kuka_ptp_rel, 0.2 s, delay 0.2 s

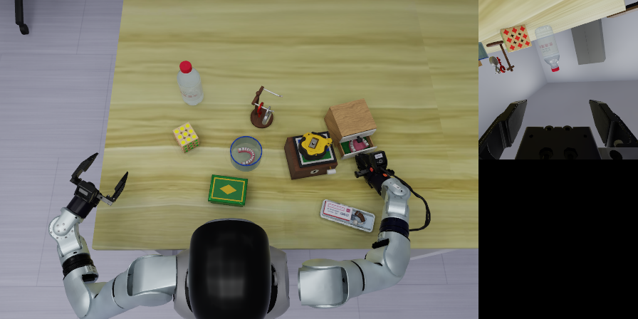R joints -13 -59 17 35 47 8 35, 346 -325 20, 81 27 -52, -31 95 0, 15. L joints 18 49 17 16 -45 -27 -57, 254 313 125, 89 -46 0, 45 86 26, 79. Camera -32 7 975, 35 0 -94, 4 -100 2

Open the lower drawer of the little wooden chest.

R: PTP_REL {A1 4.97, A2 -1.60, A3 -1.80, A4 -2.59, A5 1.57, A6 -1.63, A7 0.05}
R: GRIP(5.3)
L: GRIP(80.0)
